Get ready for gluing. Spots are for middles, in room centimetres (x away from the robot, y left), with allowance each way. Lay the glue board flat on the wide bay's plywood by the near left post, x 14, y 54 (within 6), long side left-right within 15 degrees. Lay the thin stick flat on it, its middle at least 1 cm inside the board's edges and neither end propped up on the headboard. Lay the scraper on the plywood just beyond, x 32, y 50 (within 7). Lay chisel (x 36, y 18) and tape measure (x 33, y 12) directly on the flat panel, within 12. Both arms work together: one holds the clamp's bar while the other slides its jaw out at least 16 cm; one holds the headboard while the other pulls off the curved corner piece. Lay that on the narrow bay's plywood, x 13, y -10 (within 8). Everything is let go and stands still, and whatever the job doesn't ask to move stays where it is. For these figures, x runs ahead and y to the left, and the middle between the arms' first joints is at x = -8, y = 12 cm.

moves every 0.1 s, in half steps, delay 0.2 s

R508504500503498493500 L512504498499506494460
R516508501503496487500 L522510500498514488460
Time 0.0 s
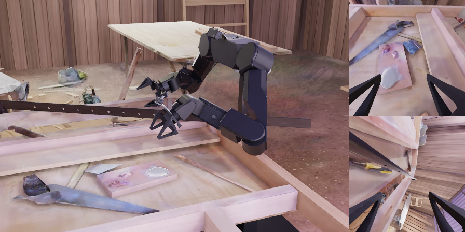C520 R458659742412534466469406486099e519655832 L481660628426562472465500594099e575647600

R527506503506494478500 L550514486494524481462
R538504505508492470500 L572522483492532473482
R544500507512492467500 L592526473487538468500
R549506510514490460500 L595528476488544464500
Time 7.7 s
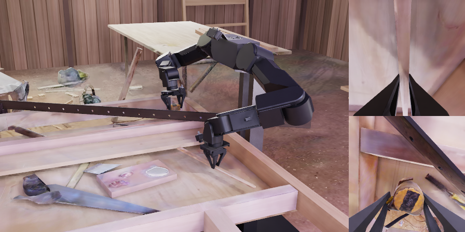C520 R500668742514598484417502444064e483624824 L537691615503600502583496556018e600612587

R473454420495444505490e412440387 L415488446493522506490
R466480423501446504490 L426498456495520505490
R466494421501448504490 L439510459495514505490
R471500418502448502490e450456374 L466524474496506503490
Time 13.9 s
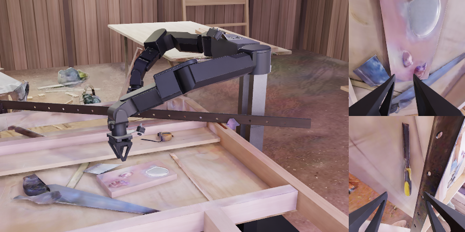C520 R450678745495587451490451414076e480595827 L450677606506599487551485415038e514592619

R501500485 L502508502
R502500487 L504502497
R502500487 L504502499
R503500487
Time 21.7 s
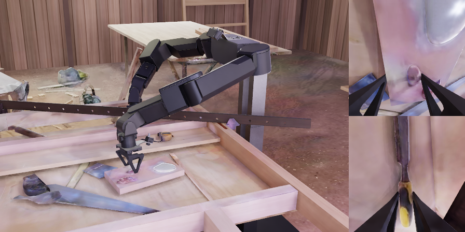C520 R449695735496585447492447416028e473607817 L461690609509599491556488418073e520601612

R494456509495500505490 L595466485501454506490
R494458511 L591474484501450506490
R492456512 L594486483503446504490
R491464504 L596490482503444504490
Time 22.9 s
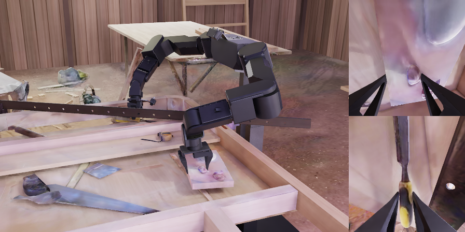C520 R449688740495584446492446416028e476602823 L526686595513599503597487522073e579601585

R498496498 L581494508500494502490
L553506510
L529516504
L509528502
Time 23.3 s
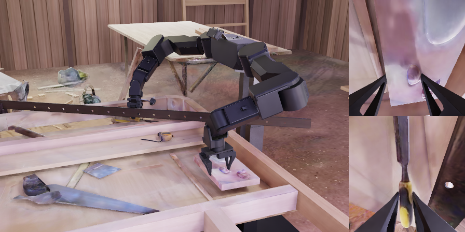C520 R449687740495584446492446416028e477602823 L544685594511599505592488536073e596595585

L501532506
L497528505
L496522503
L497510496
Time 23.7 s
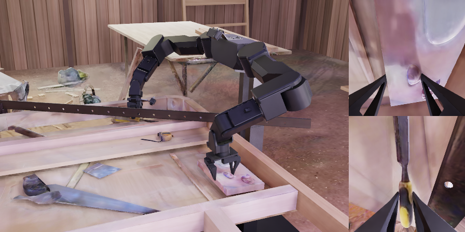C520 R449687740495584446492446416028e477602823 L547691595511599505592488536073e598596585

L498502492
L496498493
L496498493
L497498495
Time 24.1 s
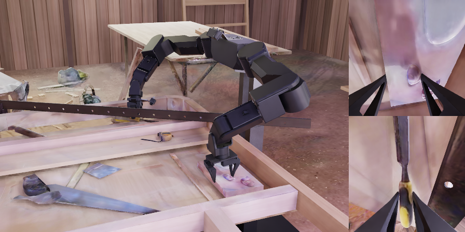C520 R449687740495584446492446416028e477602823 L547693595511599505593488536073e596597585

L497498495
L495498495
L497498496
L496498499
L496498499
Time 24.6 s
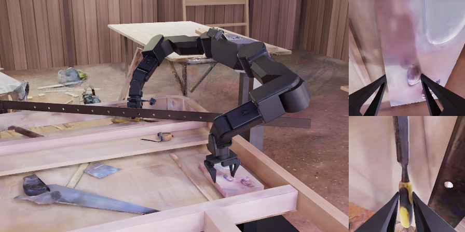C520 R449687740495584446492446416028e477602823 L547693595511599505593488536073e596597585

L496498499
L498498498
L498498498
L498498498
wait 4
L500498500500500500514
R500498500 L500498500500500500512
R500484502 L500488500500500500511
R500470502 L502480502
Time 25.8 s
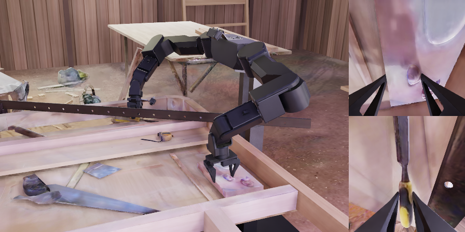C520 R449687740495584446492446416028e477601824 L546692594510599504593489536081e596597585

R498432502 L500460502
R502404502 L502446502
R498384492 L485448505
R501386484498496502490 L466460511499500506500
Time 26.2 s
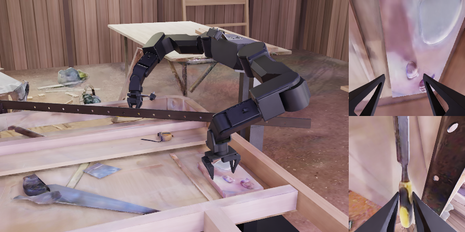C520 R449679742495585448492447415028e478598825 L546687595512599505593487536083e597596585

R500416451498492502490 L431482522496502511500
R497442423496492501490 L401496536497504513500
R499478384500486498490 L393500546500506512500
R491492357500484500490e424520387 L403500536498504513500
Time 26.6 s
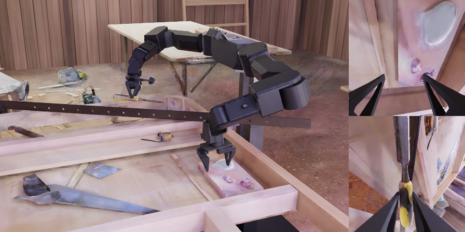C520 R449658736496584447493446416028e478590824 L535681597507600502593493537083e594595585

R484498352500486500490e427526374 L434502518498500509500
R486506354498488498490 L457502509497500505500
R488520362502490498490 L480500500
R488518362502490498490 L492498500
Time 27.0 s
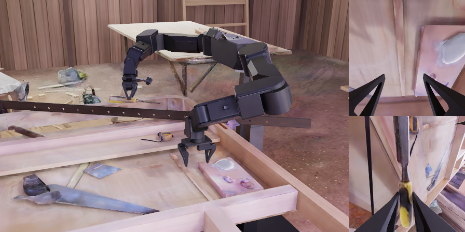C520 R447654708501584446503446416028e466591803 L520682603501600501594499534083e583599584

R488516360502490498490 L497498496
R486514360502490498490
R485532375502492498490
R483550389504494499490
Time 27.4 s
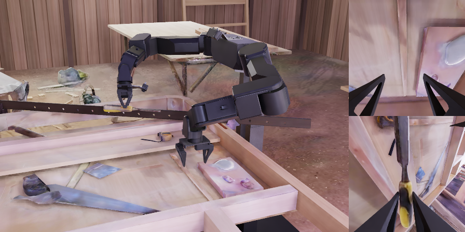C520 R445655684505584445510445417028e460592781 L520681603501600500594499534083e582599584

R485578427
R493604455504500497490
R502626487505500495490e507580462
R500628502507504496490
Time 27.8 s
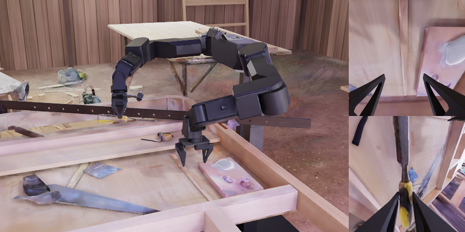C520 R443663663508583444516444419028e460597759 L519681603500600500594500535083e582599584

R510604498503502495490
R513580493
R511558494
R507544494
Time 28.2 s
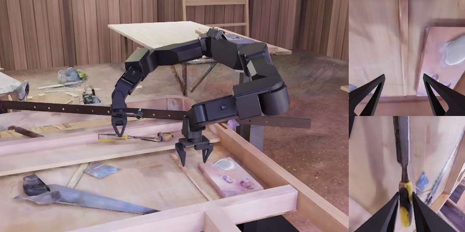C520 R442681664508584446515445418028e460607756 L519681603500600500594500535083e582599584

R509530494
R515526493
R517520492
R515520493
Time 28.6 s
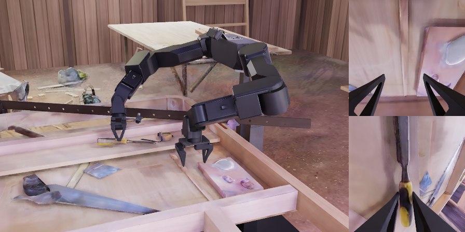C520 R441685664508584446514445418028e461610754 L519681603500600500594500535083e582599584

R515520493
R515520493
R513514495
R506508499
hold
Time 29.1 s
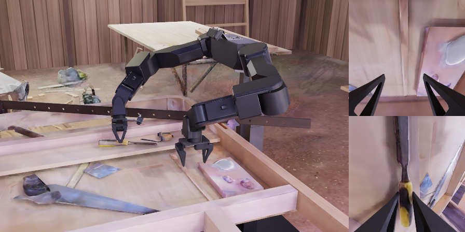C520 R443686663509584446514445418028e461611753 L519681603500600500594500535083e582599584

hold
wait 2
R502500500500500500514 L500502502500500500463
R500500500500500500514 L500502502502500500463
R500488508500500500512 L498512509502498500477
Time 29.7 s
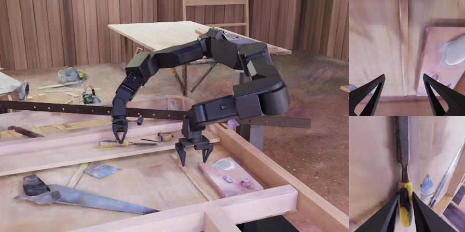C520 R443687663509584446514446417028e461611753 L519681603500600500594500535069e582599585

R499476515 L494524511
R497450523 L495550526
R488428533 L494568532500498498500
R477384527 L501566526
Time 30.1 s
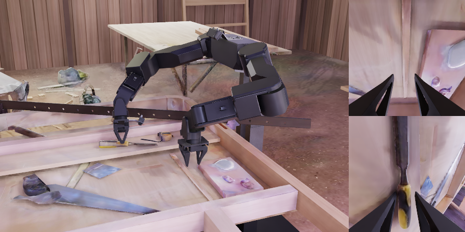C520 R445687664510585448515447417039e461610754 L518684604499600500593501537045e581600585

R485360515 L507556515
R490366520501502504500 L508544500
R490386539507506505500 L510538500
R478432590518514507500 L509532502
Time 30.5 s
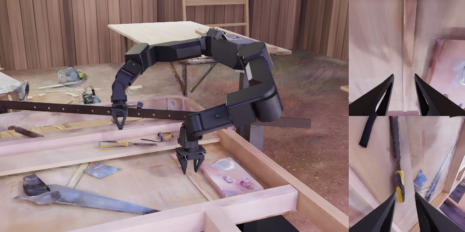C520 R442667668508585448513448416039e459599761 L516694608498600501593501538045e576606585

R470458622527518511500 L511530504
R470476641531522512500 L511524502
R474486642533522512500e507470576 L511516504
R478490641533520510500e510474571 L509512502
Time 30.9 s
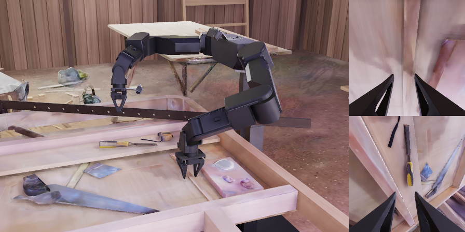C520 R437656689496594466504466406039e460587772 L516698607498600501592501538045e575608586

R473490640531520512500 L509510504
R472486634529520510500 L511510504
R475488626529520510500 L511510504
R481492596522514508500 L509508502
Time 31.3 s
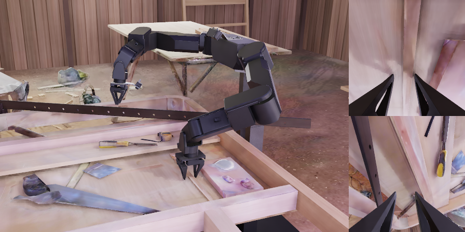C520 R433656717488599490491489401039e461582783 L516698607499600501592501538045e575608586

R488492564513508505500e511466522 L505506503
R493488534505506505500e509472513 L505506503
R496486519 L505506503
R496492511 L505504503
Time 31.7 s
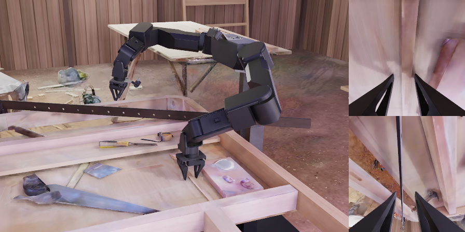C520 R430656729483599503484500401039e462579787 L516699607499600500592501538045e575608586

R498492511 L505504503
R498492511 L505506503
R498490511 L505506503
R500492508 L505506503
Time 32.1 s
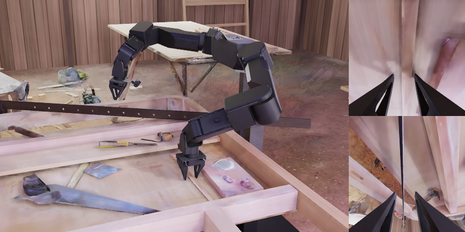C520 R430656730482598504483501401039e463578787 L516699607499600500592501538045e575608586

R500494502 L505504503
L505504503
L505506503
L505506503
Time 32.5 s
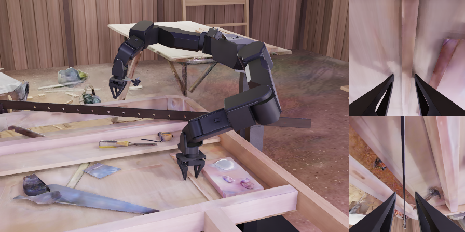C520 R430655731483598503483500402039e463577788 L516699607499600500592501538045e575608586

L505506503
L505504503
L505506503502502498465
L505506503502502498465
L502506502500500500479
L504506501500500500492
L504504501500500498492
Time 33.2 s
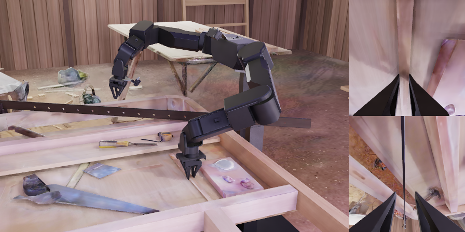C520 R430655731483598503483500402039e463577788 L516699608499600501593500537019e574608586

L504504501500500498492
L504504501
L504504501
L504504501
L504504501
L504504501
L504506501
L504504501
L504504501
L504504501
L504504501
L504504501
L504504501
L504504501
L502492502
L500480502
L500454500
L496430499
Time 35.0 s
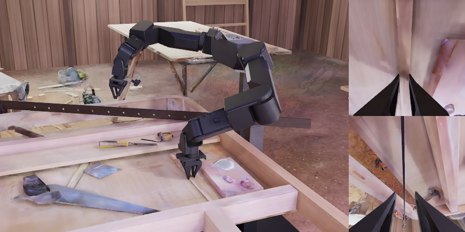C520 R430655731483598503483500402039e463577788 L517699608501600501592499538019e575607586

L511432504500502508490
L536450507499502506490
L569468517
L583480526503504504490
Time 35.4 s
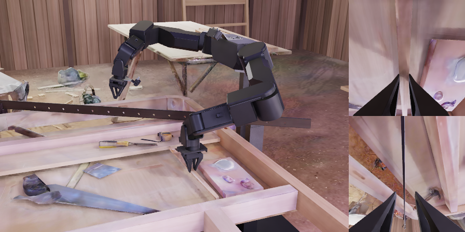C520 R430655731483598503483500402039e463577788 L521690608501600500593499538019e580603585

L583494526502506502490
L566498525504506499490
L532508518
L513516512
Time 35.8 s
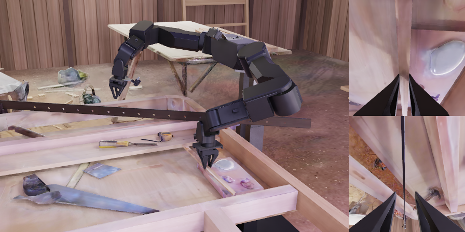C520 R430655731483598503483500402039e463577788 L535689611500600500593500537019e591600585

L507516505
L504514501
L500506502
hold
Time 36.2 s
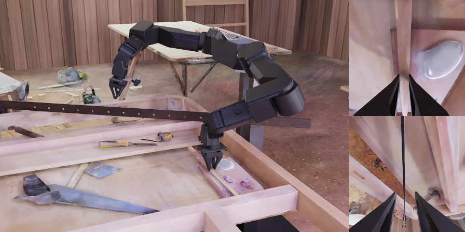C520 R430655731483598503483500402039e463577788 L537693612500600501593500536018e592600585

hold
hold
L498498500500500500514
L498498500500500500512
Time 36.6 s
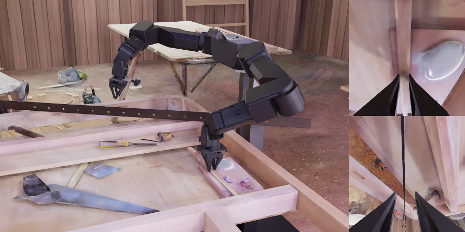C520 R430655731483598503483500402039e463577788 L537693612500600501593500536018e592600585

L496486501500500502508
L494474499
L492448500
L485426497499498506500
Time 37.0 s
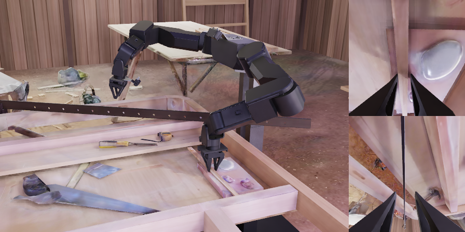C520 R430655731483598503483500402039e463577788 L538693613502600502593498536027e592600585

L457432499500488512500
L431452502503480516500
L395474507506470519500
L365486509507460523500
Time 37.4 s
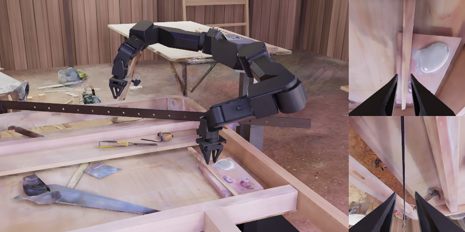C520 R430655731483598503483500402039e463577788 L533683613499600504590499544027e591599585

L352490506507456525500
L356490505509454523500
L358492504509454523500
L356494507511454522500
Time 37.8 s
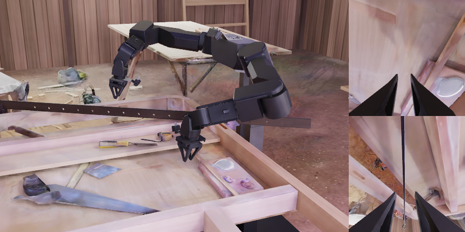C520 R430655731483598503483500402039e463577788 L510683616485599507573507568027e581603585

L362498512513454522500
L363502510510454520500
L366500511512454520500
L361498510513452522500e419560541
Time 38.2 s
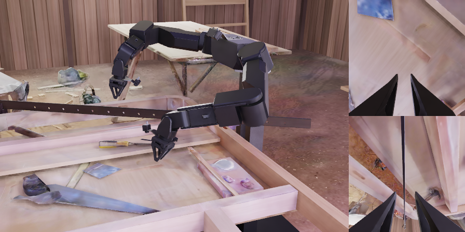C520 R430655731483598503483500402039e463577788 L481684618468595504544511589027e564612588

L361498510513452522500e416560550
L363502510513452522500
L375498505512456518500
L386498501511460516500
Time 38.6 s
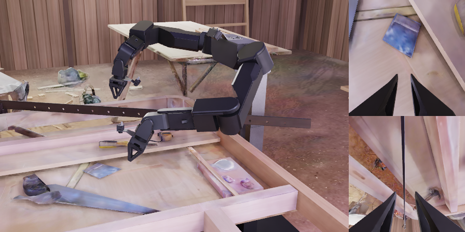C520 R430655731483598503483500402039e463577788 L450685622452588497505506600027e545624599

L415496493507468513500
L441492490506478509500
L469486488503488505500
L486482482503492504500
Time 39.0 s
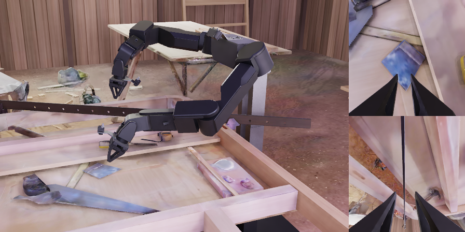C520 R430655731483598503483500402039e463577788 L433688625446584492485500599027e532629609

L491478486
L491478487
L491480487
L491478487
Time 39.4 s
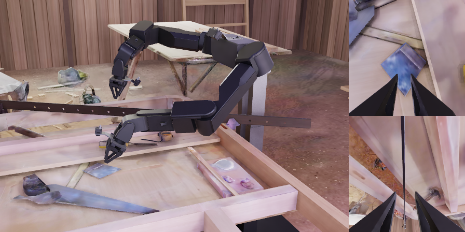C520 R430655731483598503483500402039e463577788 L432688624447584490482500598027e530630610

L492480491
L495486495
L498494498
hold
